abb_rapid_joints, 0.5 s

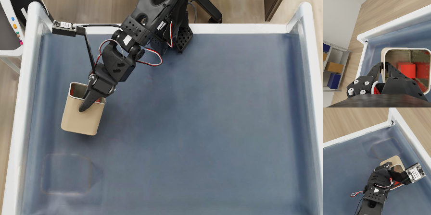R joints 38 -31 56 3 40, 207 -156 111, 70 -54 -47, -66 -25 -71, 2. Camera 356 18 712, -26 -3 -96, -8 100 -1
MoveAbsJ [37.8,-30.9,55.5,3.4,39.5], vmax, fine, tool0;
g_MoveTo 2.3;

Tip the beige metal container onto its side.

MoveAbsJ [38.0,-31.2,73.1,-26.5,21.0], vmax, fine, tool0;
g_MoveTo 0.0;
